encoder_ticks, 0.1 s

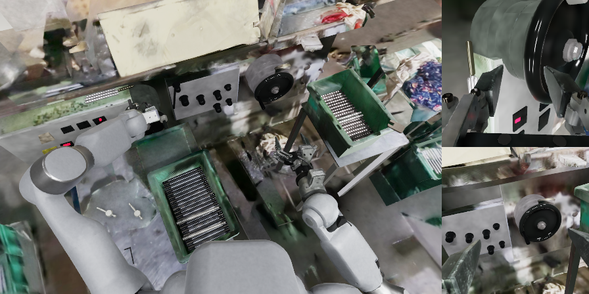R joints -63 45 22 133 57 -34 32, 540 -204 211, 96 17 -24, 17 -98 0, 88. L joints 128 57 -59 -76 -63 24 2, 730 374 67, 66 18 -73, -68 -27 -68, 43. Camera 34 27 1129, 45 0 -89, 0 -100 0
1337,2558,2301,3557,2691,1666,2414,88,3499,2702,1373,1186,1331,2323,2071,43

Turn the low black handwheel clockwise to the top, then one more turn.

1337,2558,2301,3557,2691,1666,2414,88,3527,2590,1316,1179,1204,2319,1997,44
